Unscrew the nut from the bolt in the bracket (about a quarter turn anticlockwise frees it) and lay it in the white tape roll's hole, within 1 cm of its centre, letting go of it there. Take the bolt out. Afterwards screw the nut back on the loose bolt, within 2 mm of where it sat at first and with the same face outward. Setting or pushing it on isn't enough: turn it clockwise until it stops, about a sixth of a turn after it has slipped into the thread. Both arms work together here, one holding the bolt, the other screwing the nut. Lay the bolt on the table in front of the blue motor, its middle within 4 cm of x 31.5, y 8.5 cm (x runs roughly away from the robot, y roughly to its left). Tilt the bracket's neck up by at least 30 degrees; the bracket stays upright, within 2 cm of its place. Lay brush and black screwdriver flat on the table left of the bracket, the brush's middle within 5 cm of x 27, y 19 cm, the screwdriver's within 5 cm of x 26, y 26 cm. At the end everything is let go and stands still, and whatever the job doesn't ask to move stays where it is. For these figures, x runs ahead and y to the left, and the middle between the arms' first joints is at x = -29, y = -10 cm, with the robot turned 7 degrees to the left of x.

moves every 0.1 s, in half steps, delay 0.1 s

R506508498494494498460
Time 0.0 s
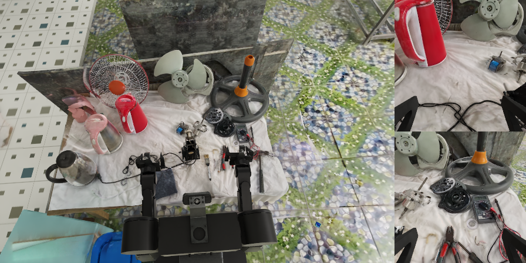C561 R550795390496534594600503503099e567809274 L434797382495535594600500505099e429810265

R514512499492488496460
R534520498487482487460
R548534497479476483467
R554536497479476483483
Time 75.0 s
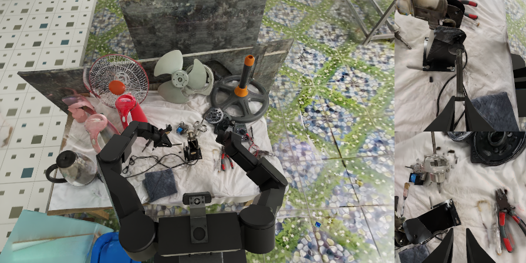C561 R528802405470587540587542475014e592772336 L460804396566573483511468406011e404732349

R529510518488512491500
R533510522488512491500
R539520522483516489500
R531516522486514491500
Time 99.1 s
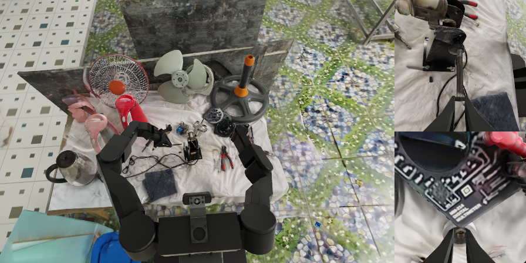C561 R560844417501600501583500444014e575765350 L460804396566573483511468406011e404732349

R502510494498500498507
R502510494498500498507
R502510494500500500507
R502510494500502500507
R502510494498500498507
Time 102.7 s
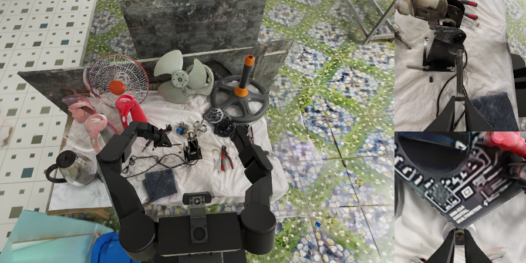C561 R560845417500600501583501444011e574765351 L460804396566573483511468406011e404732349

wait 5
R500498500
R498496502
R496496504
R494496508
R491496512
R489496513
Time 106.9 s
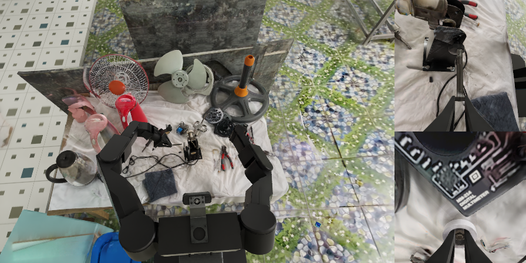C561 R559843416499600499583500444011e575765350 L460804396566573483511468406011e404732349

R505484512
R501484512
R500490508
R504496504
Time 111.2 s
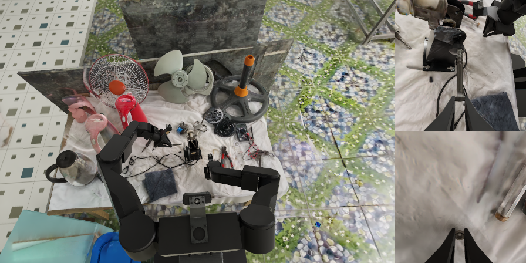C561 R519844364501600503598498517014e582773341 L460804396566573483511468406011e404732349

R479506489498500504512
R479506489
R483506487
R494502496
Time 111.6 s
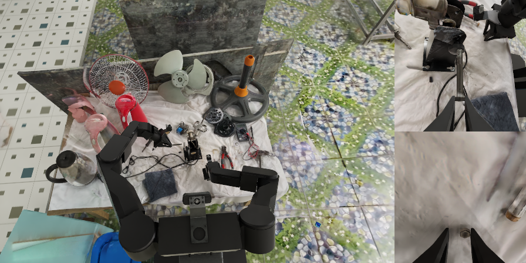C561 R516845362500600501598499518025e581774341 L460804396566573483511468406011e404732349

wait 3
R498494500
R498488500
R498478502504496502500
R496470504508494504500
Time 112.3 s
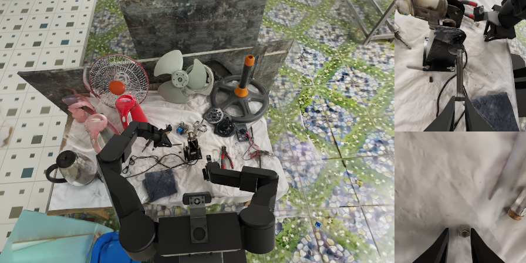C561 R516845362500600501598500518025e582774341 L460804396566573483511468406011e404732349

R500472504519488509500
R508478508529484512500
R520488497529484514500
R519498489527482514500
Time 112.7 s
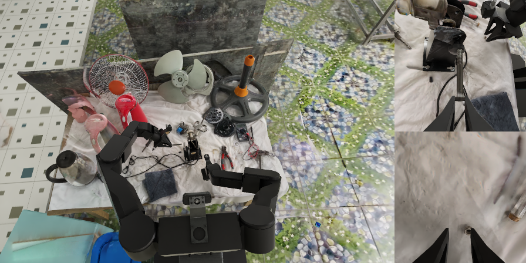C561 R514841364490598519596504528025e586775338 L460804396566573483511468406011e404732349

R515496489527482514500
R514490497529484512500
R516490495529484512500
R516492493529482514500
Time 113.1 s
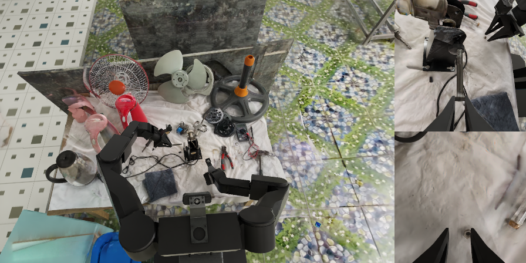C561 R513840364476589539590506543025e593777330 L460804396566573483511468406011e404732349

R519496491527484512500
R522496495527484510500
R516494495527484512500
R520496495527484512500
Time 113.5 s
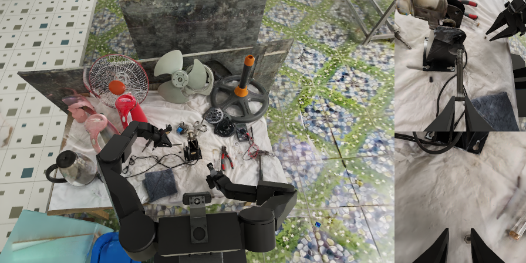C561 R513838364460575553583505555025e600777324 L460804396566573483511468406011e404732349

R521502491525484510500
R526506496526486506500
R528518498514492501500
R526528496504498496500e511504481
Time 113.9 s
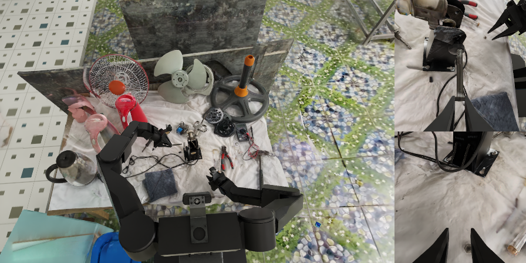C561 R512836364448560560577502564025e604776320 L460804396566573483511468406011e404732349

R520526495e507506484
R516522497
R512510507
R510506505
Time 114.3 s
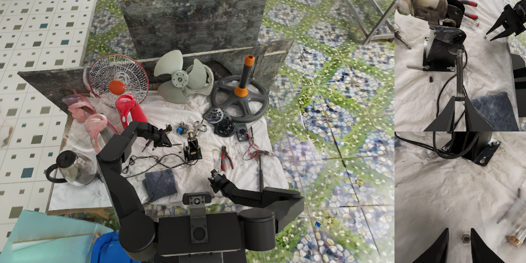C561 R514840363448561560576501565025e605777318 L460804396566573483511468406011e404732349

R508502502
R506500502
R506500502
R506500502
R506500502
R504500502
hold
R504500502
R506500504
R508504506
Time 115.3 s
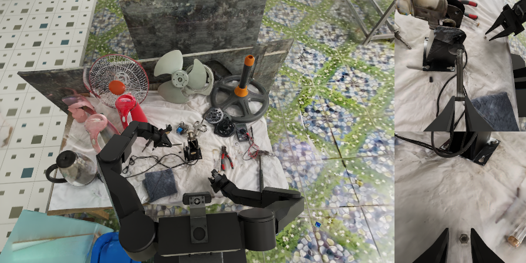C561 R515841363448561560576500565025e605777318 L460804396566573483511468406011e404732349

R512506507
R512510507
R510510505
R508512502
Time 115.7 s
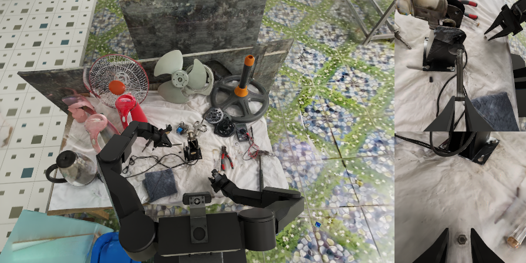C561 R515842364448560560576500565025e605777318 L460804396566573483511468406011e404732349

R504512500
R502512498
R498510496
R498508496
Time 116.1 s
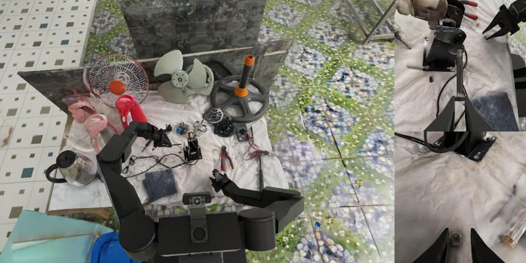C561 R517843365449561561576499565025e605777318 L460804396566573483511468406011e404732349

R496506494
R496504494
R494504494
R494504494
R494502494
R494502496
R494502496
R494502496
R496502496
R496502496
R496502496
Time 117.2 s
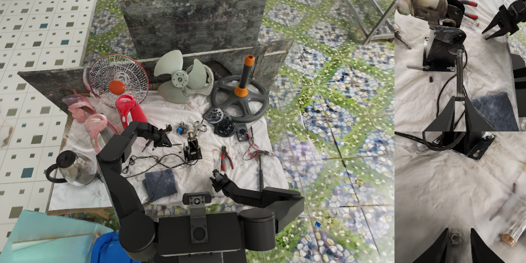C561 R517844365449560561577500564025e605777318 L460804396566573483511468406011e404732349

R496502496
R496500498
R496500498
R496500498
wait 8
R506498504
R506498504
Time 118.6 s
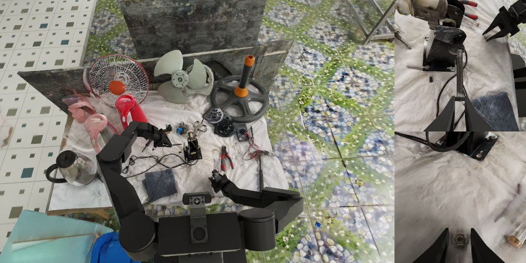C561 R516844364448560561576500565025e604778318 L460804396566573483511468406011e404732349

R506498504
R508500504
R508500502
R508500502
R506502502
R506502502502500500474
R506502502502500498474
R506502500500500498487
R504500500500500500488
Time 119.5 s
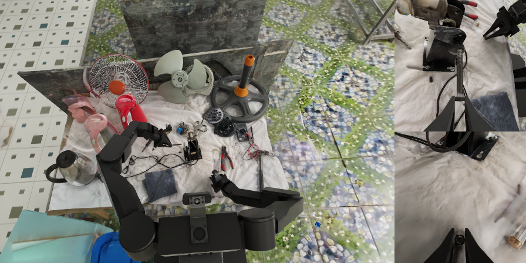C561 R516844364448560561576500565012e604778318 L460804396566573483511468406011e404732349

R504500502500500498488
R506500502500500498488
R504500500
R506502500
R504502500
R504502500
R504502500
R504502500
R504502500
R504502500
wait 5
R502498500
R502494500
R502486498
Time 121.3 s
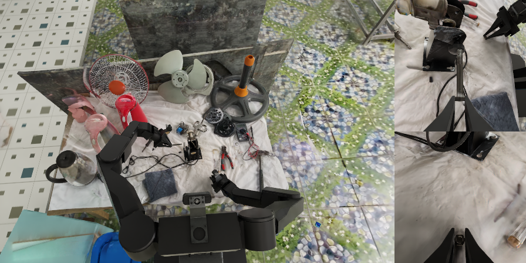C561 R516844364448561560576500565012e605777318 L460804396566573483511468406011e404732349

R498476500
R492468500502496498490
R482460501502490496490
R474460502501482488490
